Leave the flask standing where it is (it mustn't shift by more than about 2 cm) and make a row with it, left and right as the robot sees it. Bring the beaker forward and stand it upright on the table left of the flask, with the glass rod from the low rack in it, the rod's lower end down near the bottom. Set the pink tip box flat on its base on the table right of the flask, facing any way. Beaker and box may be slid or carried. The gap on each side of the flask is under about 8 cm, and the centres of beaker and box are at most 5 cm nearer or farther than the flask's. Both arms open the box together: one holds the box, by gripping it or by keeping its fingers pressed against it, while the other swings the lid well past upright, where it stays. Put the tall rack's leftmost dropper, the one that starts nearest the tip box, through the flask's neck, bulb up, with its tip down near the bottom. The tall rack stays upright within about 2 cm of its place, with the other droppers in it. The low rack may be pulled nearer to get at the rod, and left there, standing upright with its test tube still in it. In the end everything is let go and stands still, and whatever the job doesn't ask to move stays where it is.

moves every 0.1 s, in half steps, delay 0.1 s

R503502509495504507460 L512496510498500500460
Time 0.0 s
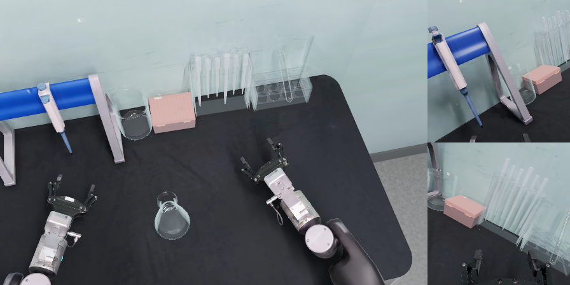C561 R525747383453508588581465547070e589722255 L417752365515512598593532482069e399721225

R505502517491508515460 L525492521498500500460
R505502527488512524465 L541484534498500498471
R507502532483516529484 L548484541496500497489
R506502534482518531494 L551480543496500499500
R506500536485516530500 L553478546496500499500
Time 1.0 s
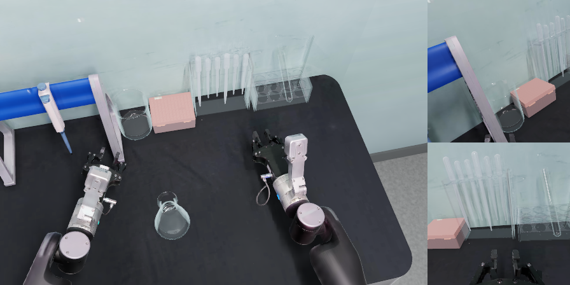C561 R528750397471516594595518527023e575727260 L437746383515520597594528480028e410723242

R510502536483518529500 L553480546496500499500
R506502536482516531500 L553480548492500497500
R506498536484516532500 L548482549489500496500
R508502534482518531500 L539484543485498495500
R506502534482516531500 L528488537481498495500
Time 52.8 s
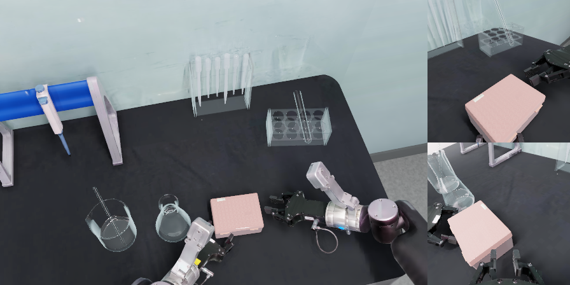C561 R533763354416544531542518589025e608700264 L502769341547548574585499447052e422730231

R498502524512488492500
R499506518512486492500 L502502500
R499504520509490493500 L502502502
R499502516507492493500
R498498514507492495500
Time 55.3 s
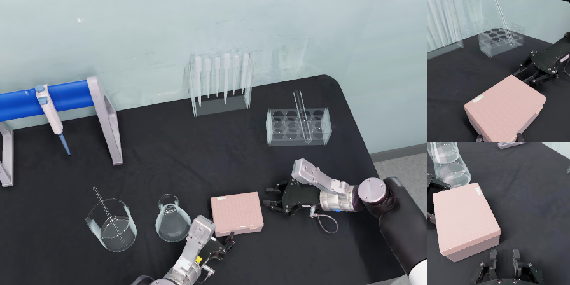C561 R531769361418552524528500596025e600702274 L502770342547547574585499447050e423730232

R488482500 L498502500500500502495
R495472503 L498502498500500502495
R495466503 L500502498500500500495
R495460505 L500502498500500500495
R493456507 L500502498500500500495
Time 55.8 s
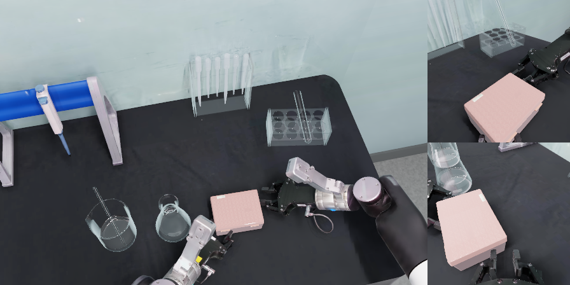C561 R529766361419553524528500596025e601701273 L502770342546548575585500447045e423730232

R495450495 L500502498498500500495
R499448484 L500502498498500500495
R506452475 L500500498500500500495
R505454468 L500500498500500500495
R507460463 L500500498500500500495
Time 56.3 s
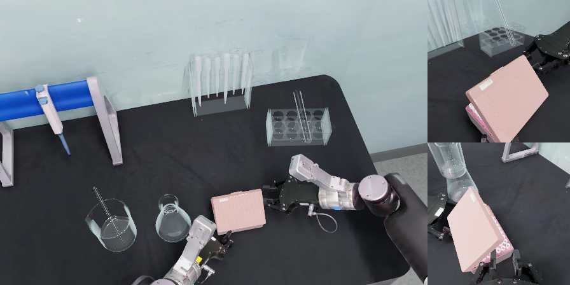C561 R529756357418553524528500596025e607696269 L502770342546548575585500447037e423730232

R508466457 L500500498500500500495
R508478453 L500500498500500500495
R509484451 L500500500500500500495
R509492451 L500500500500500500495
R508500453 L500502498500500500495
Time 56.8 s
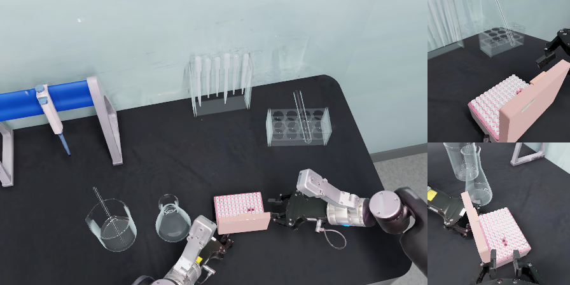C561 R531751346418552524528500596025e615689262 L502770342546548574585500447030e423730232

R507506459 L500502498500500500495
R507510463 L500500500500500500495
R505512470 L498500500500500500495
R504514474 L498502500500500500495
R511498496 L498502500500500500495
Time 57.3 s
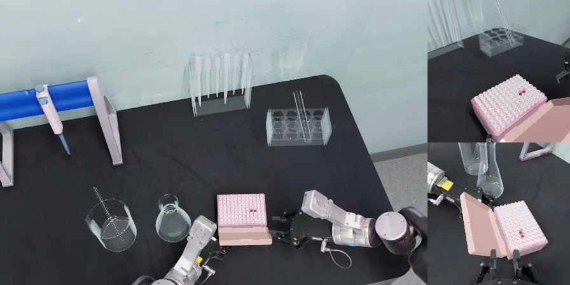C561 R533754337418552524528499596025e618684257 L502770342547548575585500447022e423730232

R520482512 L500500500500500500495
R522456526
R518444527
R510452522
R501460516
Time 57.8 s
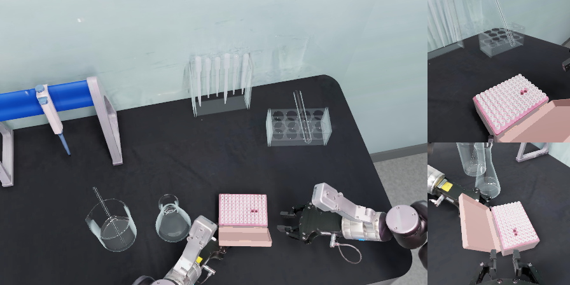C561 R537749339418553524528500596025e619681257 L502770342547548575585500447017e423730232

R496462511
R494462511
R496468510
R497472508
R497474508
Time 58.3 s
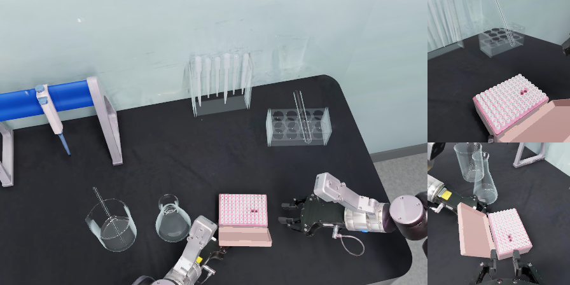C561 R537743341418553524528500596025e620679257 L502770342547548575585500447017e423730232

R497474506
R497474506
R497474506
R497480506
R497486504
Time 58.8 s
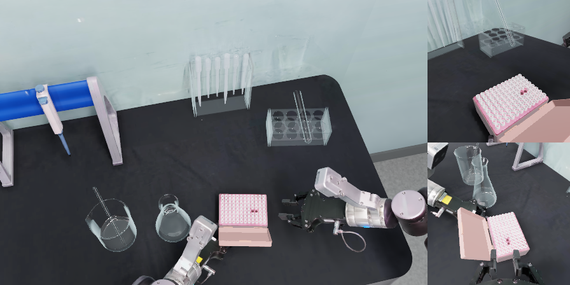C561 R537740342418553524528500596025e620679257 L502770342547548575585500447017e423730232

R498490502
R498490502
R498490502
R498490502
R498492502
R498496502
R500498500
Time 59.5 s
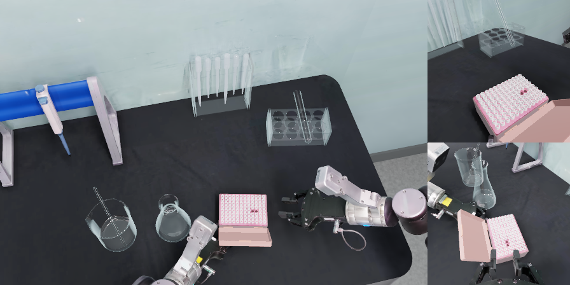C561 R537739343418552524528499596025e620679257 L502770342547548575585500447017e423730231

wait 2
R483490526500510502495 L491500484
R469484551500520502495 L481498468
R471484538502512502495 L484500475
R471482536504512503500 L479498478
R468482553502520502500 L470492474
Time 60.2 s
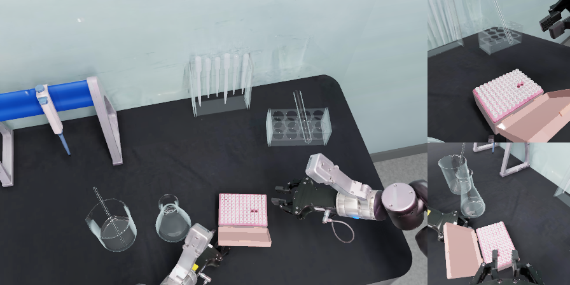C561 R533737350421552533538500593020e618682260 L500769338547548574584500446017e419730228

R457476560502520502500 L463492469
R457476561504522503500 L460488473
R457474561504522503500 L455486478
R456476557502520502500 L455484480
R469482535502510502500 L472490487
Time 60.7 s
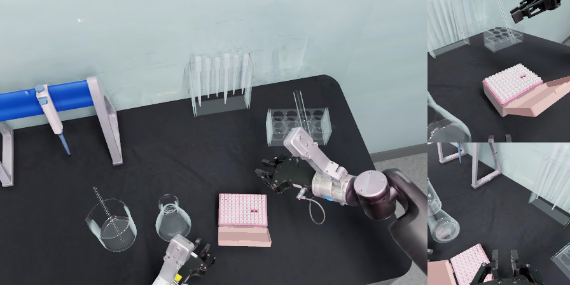C561 R525733366430552549556499583020e613690266 L491766331547547575585500447017e411728221

R471484536501512504500 L474490487
R470484554502520502500 L464484484
R457478560502520502500 L454482482
R471482536502512502500 L471490489
R471482536502512502500 L474490487
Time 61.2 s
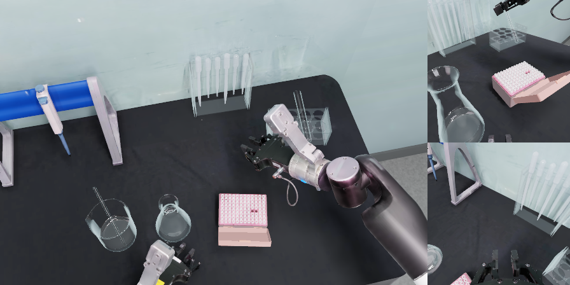C561 R517729377437550559568499573020e604697273 L483763328547548575585500447017e404724216

R471484552500520502500 L465484482
R455476559501520504500 L454482482
R471484536502512502500 L473490489
R472484534502512502500e453522524 L473488489
R469486551500520500500 L464482484
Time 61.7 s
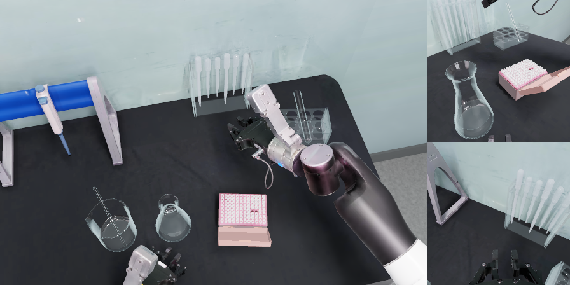C561 R511725389446549568578499562020e594702281 L475759324547548574585500447017e398720211

R455478559502522502500 L454482482
R471482536502512502500 L474490487
R473484536502512502500 L474490487
R474484554502520500500 L464482484
R457478560502520500500 L454480482
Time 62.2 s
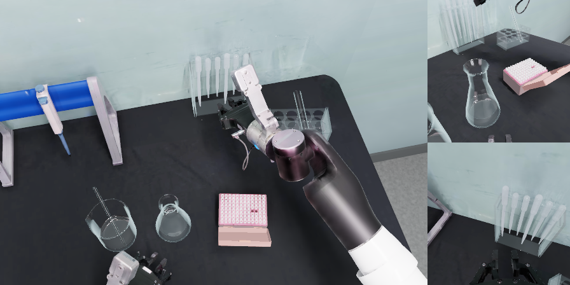C561 R505722401458548577587499549020e580705288 L467756320547548574585500447017e392714207

R459478558502520500500 L460484483
R462480552502518502500 L466488484
R468484543500516502500 L474488487
R476488534500512500500 L477490490
R482488523502508500500 L485494493
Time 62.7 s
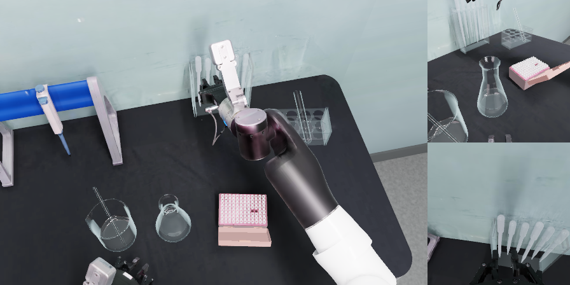C561 R497718414471548583594500534020e562703296 L459752316547548575585500447017e385706203

R486492520502508500500 L487496494
R489494518500508500500 L491494494
R489492516 L490494496
R489492514502504498500 L492494497
R492494513502506498500 L492496497
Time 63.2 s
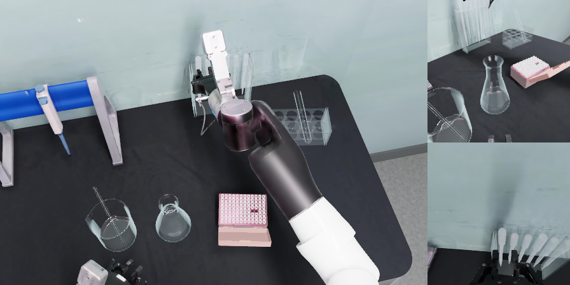C561 R494717419476548584596500528020e555700299 L456751315546548575585500447017e383703201

R488496510 L492496497
R490494512500504500500 L492496497
R494494509 L494496497
R495496503 L496498499
L498498500
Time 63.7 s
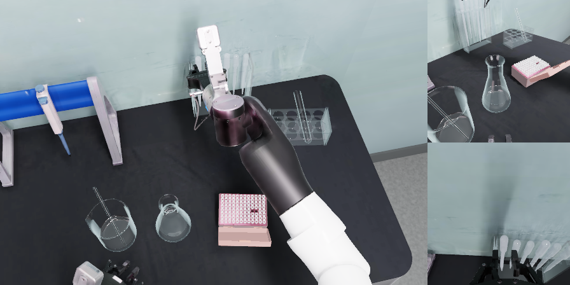C561 R492716421478548585597500525020e551697300 L454750314546548574585500447017e382701200

hold
hold
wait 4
R495506515
R493512527
R492514525
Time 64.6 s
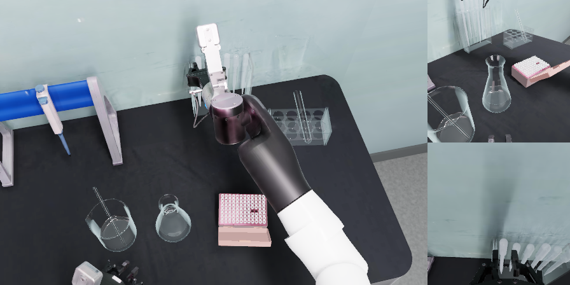C561 R492716423479547586597500524020e549696301 L454750314546548575585500447017e382700200

R495510515
R496508513
R496508513
R494508513
R494508511
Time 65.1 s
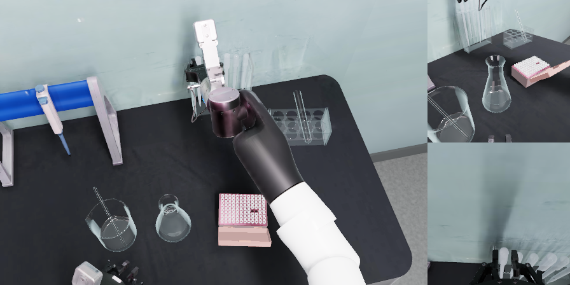C561 R491719428479547586597500524020e545692303 L454750314546548575585500447017e382700200

R496506511
R496506511
R497504508
R498502502
R498502500
